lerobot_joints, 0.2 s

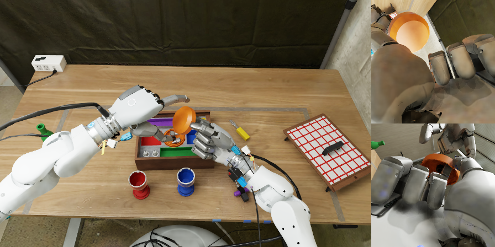R joints -74 -20 -2 -118 54 -23 28, 446 -29 323, -9 78 61, -69 -50 53, 3, tips -56 -159 221, -54 -169 222, -31 -147 129, -10 -149 125, 9 -156 118. L joints 52 61 20 -131 34 -8 1, 463 16 319, 38 -52 -76, 69 -39 61, 95, tips -64 112 217, -67 226 217, -20 149 122, 1 151 118, 20 157 110. Camera 26 -13 889, 59 0 -80, -1 -100 0
{"right_j1.pos": -73.5, "right_j2.pos": -19.5, "right_j3.pos": -1.9, "right_j4.pos": -118.1, "right_j5.pos": 54.3, "right_j6.pos": -22.7, "right_j7.pos": 28.4, "right_grip.pos": 3, "right_thumb_x.pos": -56.3, "right_thumb_y.pos": -158.7, "right_thumb_z.pos": 221.4, "right_index_x.pos": -54.2, "right_index_y.pos": -168.6, "right_index_z.pos": 222.4, "right_middle_x.pos": -30.9, "right_middle_y.pos": -146.8, "right_middle_z.pos": 129.5, "right_ring_x.pos": -10.0, "right_ring_y.pos": -148.7, "right_ring_z.pos": 125.4, "right_little_x.pos": 9.2, "right_little_y.pos": -155.7, "right_little_z.pos": 117.5, "left_j1.pos": 52.3, "left_j2.pos": 60.7, "left_j3.pos": 20.0, "left_j4.pos": -130.9, "left_j5.pos": 34.2, "left_j6.pos": -7.8, "left_j7.pos": 1.4, "left_grip.pos": 100, "left_thumb_x.pos": -64.2, "left_thumb_y.pos": 111.6, "left_thumb_z.pos": 217.4, "left_index_x.pos": -67.3, "left_index_y.pos": 225.7, "left_index_z.pos": 216.6, "left_middle_x.pos": -19.9, "left_middle_y.pos": 149.5, "left_middle_z.pos": 121.8, "left_ring_x.pos": 0.9, "left_ring_y.pos": 151.3, "left_ring_z.pos": 118.1, "left_little_x.pos": 20.3, "left_little_y.pos": 156.8, "left_little_z.pos": 109.6}

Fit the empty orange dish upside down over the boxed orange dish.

{"right_j1.pos": -73.5, "right_j2.pos": -19.5, "right_j3.pos": -1.9, "right_j4.pos": -118.1, "right_j5.pos": 54.3, "right_j6.pos": -22.7, "right_j7.pos": 28.4, "right_grip.pos": 0, "right_thumb_x.pos": -56.3, "right_thumb_y.pos": -158.6, "right_thumb_z.pos": 221.4, "right_index_x.pos": -54.2, "right_index_y.pos": -168.5, "right_index_z.pos": 222.3, "right_middle_x.pos": -30.8, "right_middle_y.pos": -146.7, "right_middle_z.pos": 129.5, "right_ring_x.pos": -10.0, "right_ring_y.pos": -148.7, "right_ring_z.pos": 125.4, "right_little_x.pos": 9.2, "right_little_y.pos": -155.7, "right_little_z.pos": 117.5, "left_j1.pos": 50.5, "left_j2.pos": 59.2, "left_j3.pos": 22.2, "left_j4.pos": -129.6, "left_j5.pos": 35.4, "left_j6.pos": -7.8, "left_j7.pos": 0.6, "left_grip.pos": 100, "left_thumb_x.pos": -64.2, "left_thumb_y.pos": 111.5, "left_thumb_z.pos": 217.3, "left_index_x.pos": -67.3, "left_index_y.pos": 225.7, "left_index_z.pos": 216.6, "left_middle_x.pos": -20.0, "left_middle_y.pos": 149.5, "left_middle_z.pos": 121.8, "left_ring_x.pos": 0.9, "left_ring_y.pos": 151.3, "left_ring_z.pos": 118.1, "left_little_x.pos": 20.3, "left_little_y.pos": 156.8, "left_little_z.pos": 109.6}
